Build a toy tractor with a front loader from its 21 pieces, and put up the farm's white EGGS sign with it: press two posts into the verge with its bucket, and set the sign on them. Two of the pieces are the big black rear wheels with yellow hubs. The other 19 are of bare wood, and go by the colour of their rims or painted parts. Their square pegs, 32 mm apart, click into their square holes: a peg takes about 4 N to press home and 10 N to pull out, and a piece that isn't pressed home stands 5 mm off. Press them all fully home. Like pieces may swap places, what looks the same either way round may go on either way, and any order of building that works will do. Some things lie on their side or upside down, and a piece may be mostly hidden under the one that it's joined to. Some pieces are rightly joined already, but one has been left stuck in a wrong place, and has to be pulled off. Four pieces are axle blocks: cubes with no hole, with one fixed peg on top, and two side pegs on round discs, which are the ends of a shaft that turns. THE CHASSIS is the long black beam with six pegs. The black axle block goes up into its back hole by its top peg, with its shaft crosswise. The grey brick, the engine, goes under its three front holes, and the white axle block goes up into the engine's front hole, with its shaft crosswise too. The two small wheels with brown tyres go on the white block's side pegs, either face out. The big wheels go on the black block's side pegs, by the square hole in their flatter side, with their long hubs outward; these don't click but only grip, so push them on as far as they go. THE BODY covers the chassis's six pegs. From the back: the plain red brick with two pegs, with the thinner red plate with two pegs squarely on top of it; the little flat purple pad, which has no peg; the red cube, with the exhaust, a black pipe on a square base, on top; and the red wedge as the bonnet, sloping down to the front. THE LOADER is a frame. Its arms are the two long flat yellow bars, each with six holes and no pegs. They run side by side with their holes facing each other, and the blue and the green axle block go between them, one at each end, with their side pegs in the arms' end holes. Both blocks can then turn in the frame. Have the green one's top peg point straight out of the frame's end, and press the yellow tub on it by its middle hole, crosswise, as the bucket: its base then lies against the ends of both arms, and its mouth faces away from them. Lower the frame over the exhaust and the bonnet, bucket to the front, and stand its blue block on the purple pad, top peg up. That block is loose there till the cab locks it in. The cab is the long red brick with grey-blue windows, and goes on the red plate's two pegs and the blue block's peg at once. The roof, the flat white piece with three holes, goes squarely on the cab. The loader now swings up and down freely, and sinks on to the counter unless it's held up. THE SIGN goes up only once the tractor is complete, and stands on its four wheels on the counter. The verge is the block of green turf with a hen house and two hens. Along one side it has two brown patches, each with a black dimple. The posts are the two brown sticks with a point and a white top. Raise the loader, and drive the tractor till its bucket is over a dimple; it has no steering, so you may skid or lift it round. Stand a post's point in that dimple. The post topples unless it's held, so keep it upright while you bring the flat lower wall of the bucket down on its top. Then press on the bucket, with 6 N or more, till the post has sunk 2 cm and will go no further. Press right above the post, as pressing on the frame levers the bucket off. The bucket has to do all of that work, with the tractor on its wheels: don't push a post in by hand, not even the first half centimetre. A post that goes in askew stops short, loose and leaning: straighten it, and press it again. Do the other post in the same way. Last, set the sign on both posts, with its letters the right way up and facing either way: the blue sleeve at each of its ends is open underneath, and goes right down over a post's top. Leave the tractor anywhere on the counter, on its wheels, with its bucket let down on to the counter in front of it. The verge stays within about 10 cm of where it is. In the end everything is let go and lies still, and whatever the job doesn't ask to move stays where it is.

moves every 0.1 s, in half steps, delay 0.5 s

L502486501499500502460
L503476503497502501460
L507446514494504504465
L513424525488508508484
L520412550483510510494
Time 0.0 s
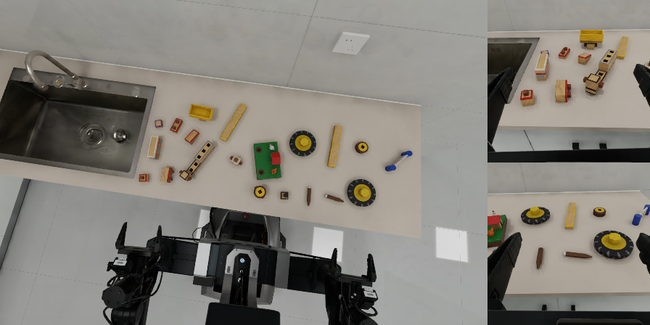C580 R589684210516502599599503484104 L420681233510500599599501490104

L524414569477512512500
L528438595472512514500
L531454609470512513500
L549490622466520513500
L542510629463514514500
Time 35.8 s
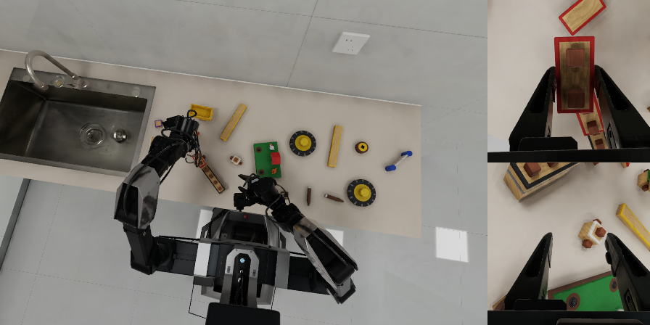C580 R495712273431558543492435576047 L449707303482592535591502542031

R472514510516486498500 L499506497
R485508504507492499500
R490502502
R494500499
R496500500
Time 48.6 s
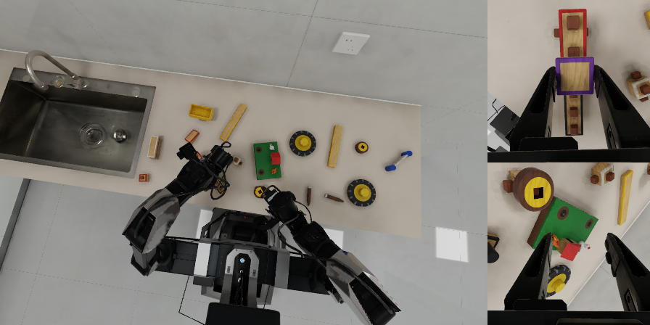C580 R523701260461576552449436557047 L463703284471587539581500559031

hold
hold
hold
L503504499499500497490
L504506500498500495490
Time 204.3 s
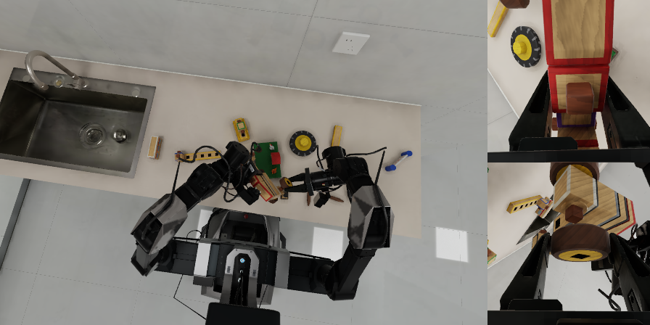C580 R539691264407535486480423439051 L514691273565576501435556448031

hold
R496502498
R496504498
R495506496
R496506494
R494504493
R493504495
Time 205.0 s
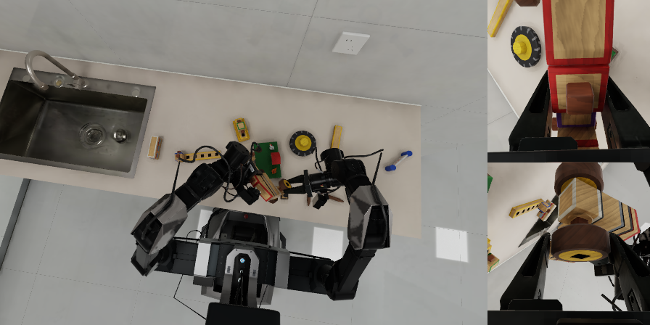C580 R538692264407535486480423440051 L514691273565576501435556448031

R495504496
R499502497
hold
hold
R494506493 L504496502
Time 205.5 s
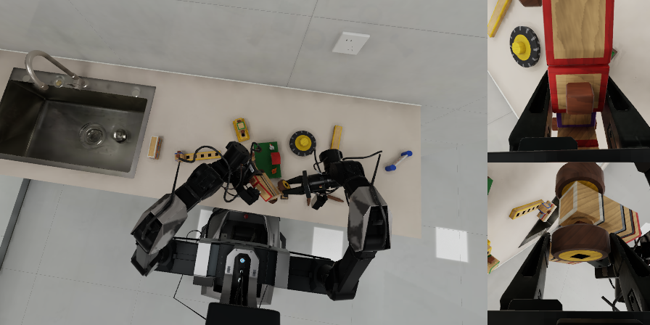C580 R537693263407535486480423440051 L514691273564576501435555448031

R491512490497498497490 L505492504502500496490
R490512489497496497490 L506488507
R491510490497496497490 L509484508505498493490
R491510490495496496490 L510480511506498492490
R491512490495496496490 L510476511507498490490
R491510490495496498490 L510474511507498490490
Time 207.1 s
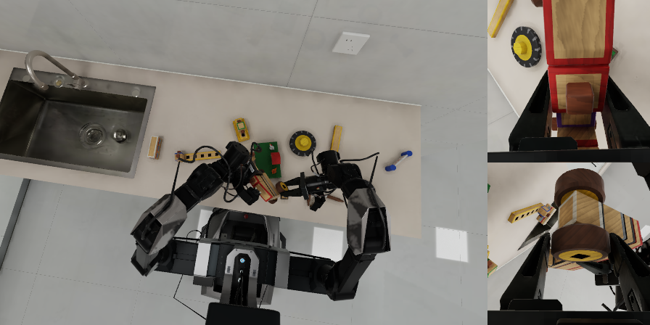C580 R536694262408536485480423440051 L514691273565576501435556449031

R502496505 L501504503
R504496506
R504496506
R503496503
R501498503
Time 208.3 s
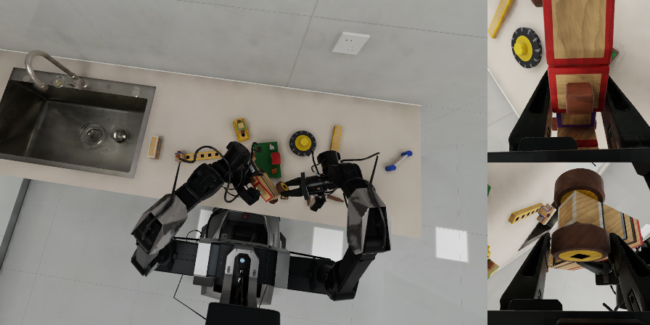C580 R536694262408535485480422440053 L515691273565576501435556449031

hold
L501496498
hold
hold
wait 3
R512496503
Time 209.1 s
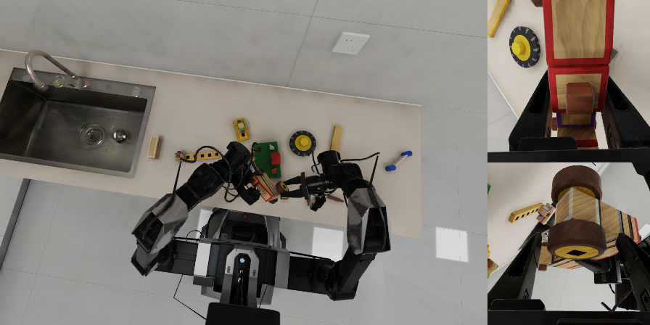C580 R536694262408535486480422440067 L515691273564577501435555448031

R523492503
R555488509512498492500
R578488512522496484500
R605492513535494476500
R619502508545488467500
R627510503546486465500
R626514501544484465500
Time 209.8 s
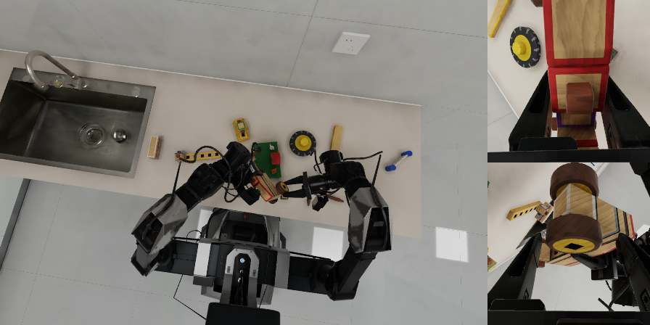C580 R540692262409538485480426436067 L515691273564577501435555448031

R627518499539484460500
R628520497537482460500
R626524496534478458500
R625528498530478456500
R623534497525476457500
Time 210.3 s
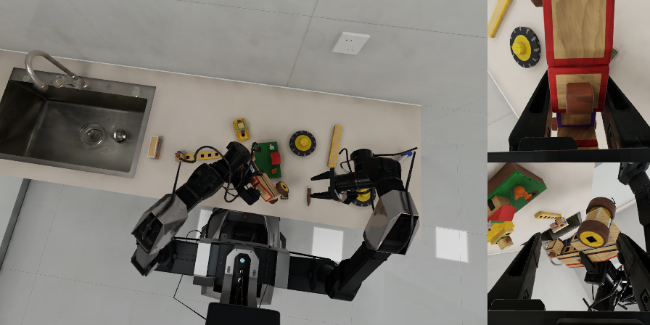C580 R569695263425565493475461411067 L515691273564577501435555448031

R624536495522474455500
R621544494514472454500
R613552490508472451500
R589556491503476458500
R568558488498478464500
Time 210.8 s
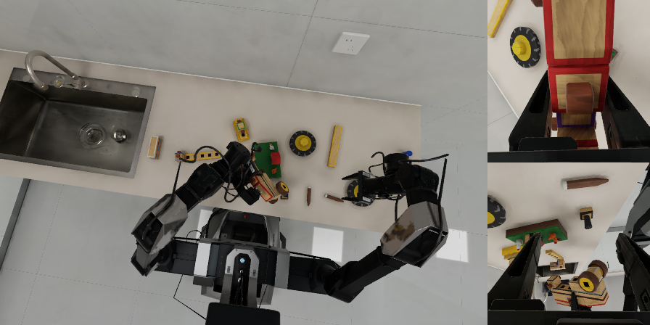C580 R600702262455589501489496401067 L515691273564577501435555448031

R537546490495484476500
R514536493495490487500
R502520495496496494500
R498510495
R497504497
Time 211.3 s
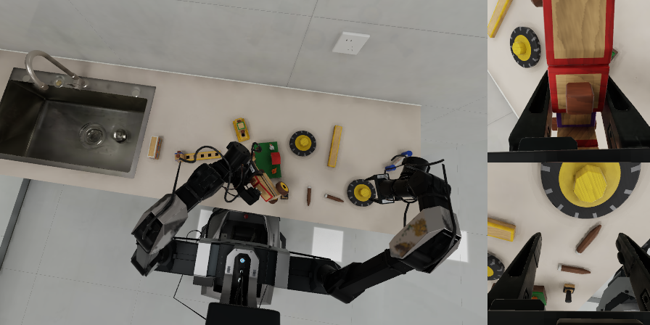C580 R626714261494600503515504401067 L515691273564577501435555448031

R497504497
R498502499
R498502499
R498502499
hold
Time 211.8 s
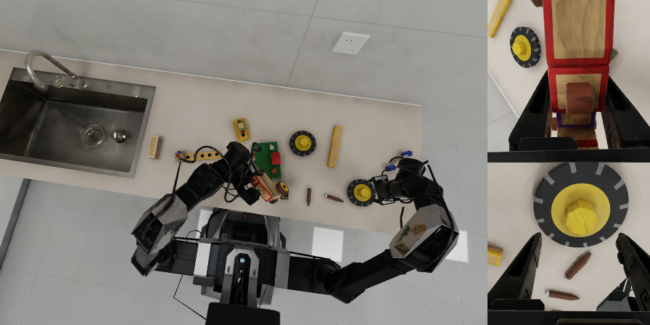C580 R628718260500600501518501402067 L515691273564577501435555448031

hold
R499502497499506502491
R499502497499514502491
R500502496499526502494
R500502496499534502500
R500502496499528502500
R499502497500518500500
R501500498500508500500
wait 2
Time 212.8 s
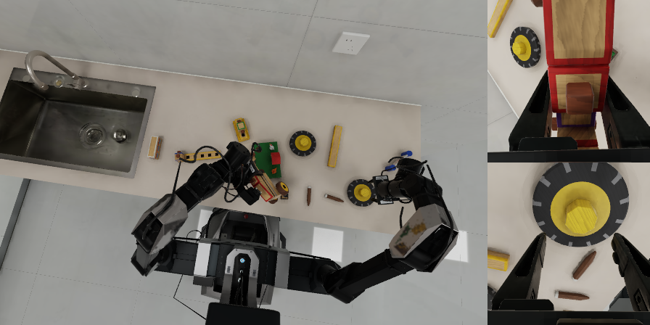C580 R628718260500600501501501400059 L515691273564577501435555448031

hold
R502516501
R503534499
R502552496
R501564494
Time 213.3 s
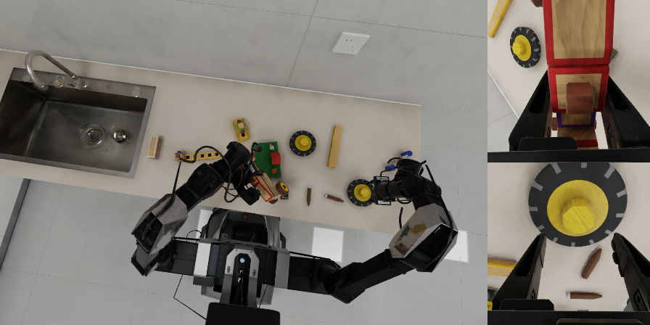C580 R627718260500600500493500400059 L515691273564577501435555448031

R500552496
R498538495
R501520498
R502508496
R502504496
hold
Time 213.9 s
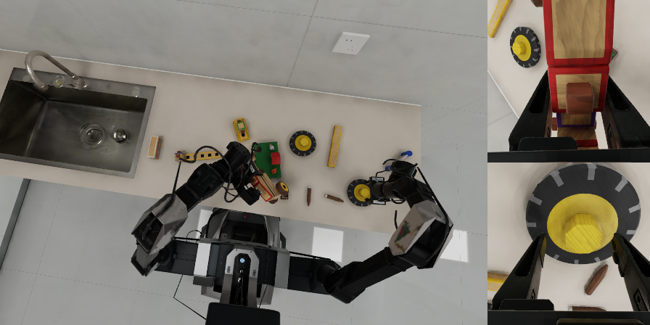C580 R628729260500600501493501400059 L515691273564577501435555448031

hold
hold
R501500498500502500460
R500500500500502500460
R500500500500500500460
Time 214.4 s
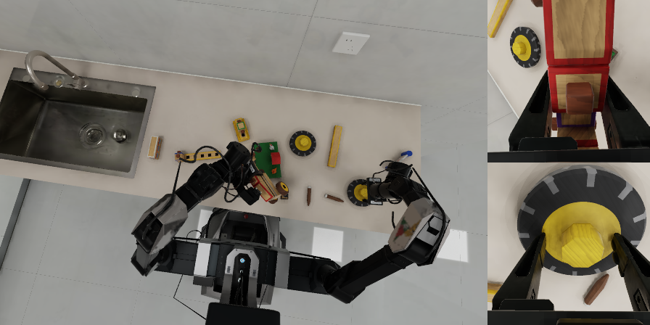C580 R628731260500600500493500400059 L515691273564577501435555448031

R500500500500500500467
R500500500500500500467
R500500500500500500467
hold
hold
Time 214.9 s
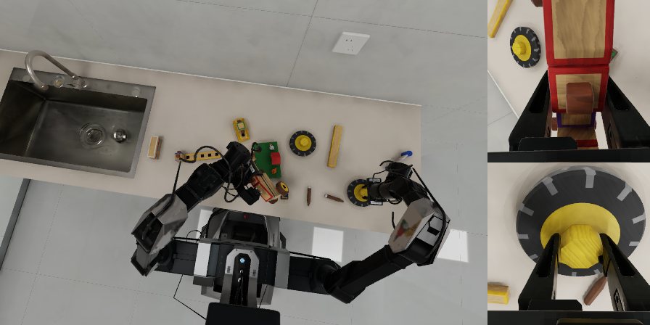C580 R628731260500600500493500400034 L515691273564577501435555448031

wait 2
R500486500 L490500502503502503490
R500474500 L481500503508502506490
R494450504509492500490 L462500507518504519490
R494430513520482498490 L443500510526506526490
R469424526537466494490 L431498513529512534490
R444434532549454493490 L423498512532514542490
R421444535549450493490 L422498514530516546490
R415448539547450492490 L425498513530520546490
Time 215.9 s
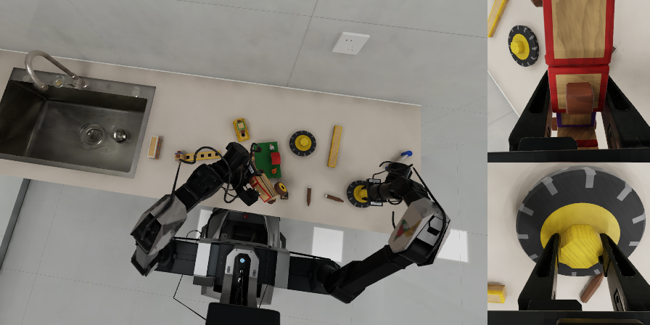C580 R627729259498600500495500400034 L511691273560580504430554454031

R411454544546450490490 L425498511525522548490
R409458543546452490490 L424500508522522549490
R405462542546452490490 L433500508517518542490
R405464542546452490490 L440500507513516536490
R403464543544452489490 L456502505508510527490
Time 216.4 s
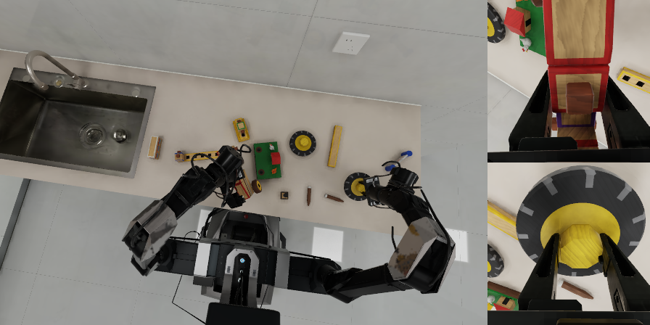C580 R615715267496594534532534411034 L493691277530593522409535479031

R403466543544454489490 L468502503504504517490
R401468542544454489490 L484502502500502509490
R401470542545456487490 L488502502
R401472542545456487490 L493500501
R399476541545456487490 L495500502
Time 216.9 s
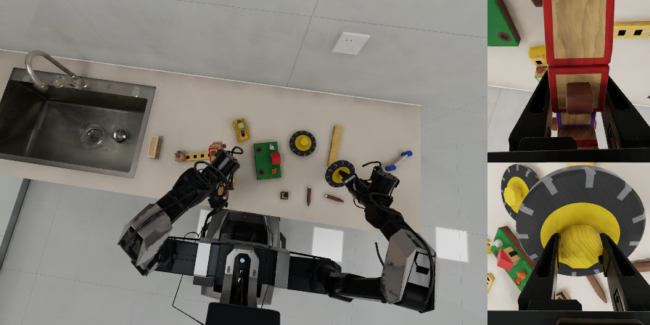C580 R593708278483576563565556450034 L479691279503594533400504497031

R401480542545458487490 L495502502
R399480541545460487490 L495502502
R399480541547460488490 L496504500
R399480541549460488490 L497504501
R400480544551462487490
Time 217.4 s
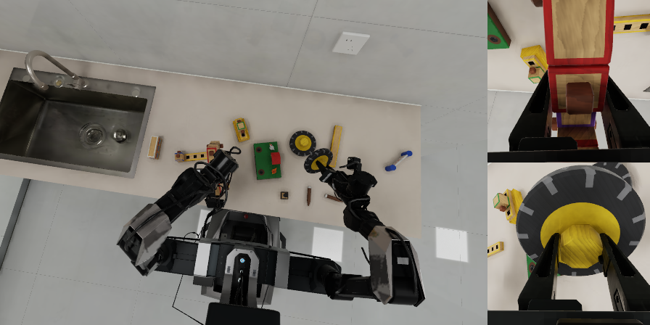C580 R570699288463550579582557502034 L477691279501594533400502498031

R399476546551464487490
R398478543553464488490
R398476543555464489490
R399478541557466490490
R400478539559466491490
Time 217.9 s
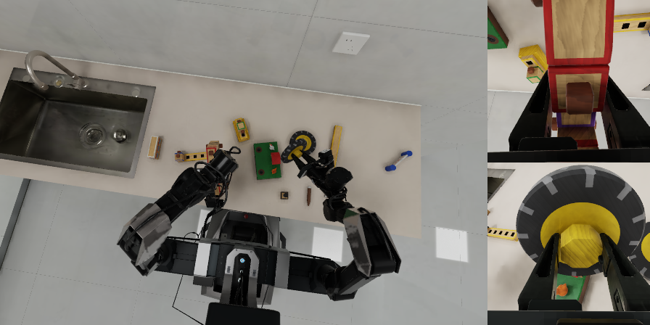C580 R547696297441525577579536549034 L477691279500594533400501498031

R400478535560468493490
R402480534561468494490
R417484525556472496490
R435488520548478499490
R457490509535486500490
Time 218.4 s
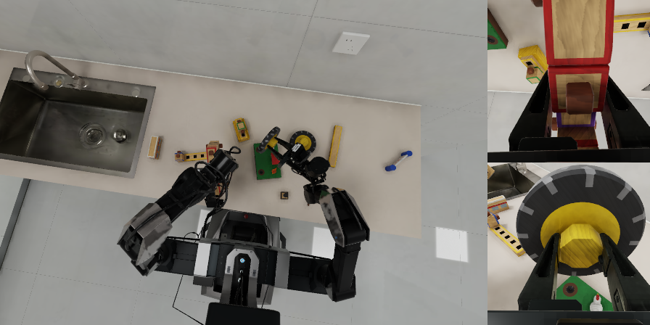C580 R523692307421500561561498579034 L477691279500594533400501498031

R472490505524492500490
R487488501513496501490
R494486499508498501490
R496486498
R496484498
